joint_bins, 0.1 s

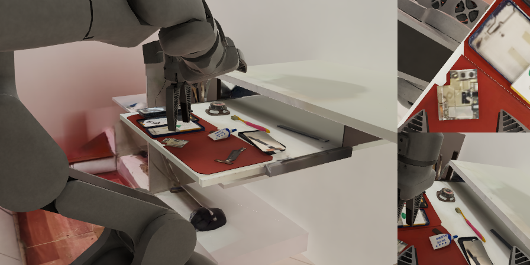R joints -154 -45 52 -144 33 -9 35, 383 -210 224, 67 62 -41, 74 -59 32, 93. L joints -27 6 127 -89 47 -57 -14, 417 -3 63, 0 0 -100, 86 51 0, 71. Camera -140 -875 389, 55 77 -33, 82 -58 0

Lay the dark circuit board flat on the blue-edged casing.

128 128 128 128 128 128 128 202 127 127 129 128 122 129 124 152
